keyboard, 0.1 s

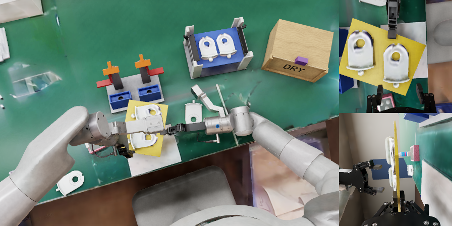R -20 956 168, -99 0 -13, 0 100 -1, 4. L -123 898 132, 24 97 5, 23 -1 -97, 64. Camera 1036, 0 97 23, 100 0 0

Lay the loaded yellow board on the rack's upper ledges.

R> d9 r9 e2 x4 L> a11 r3 s2
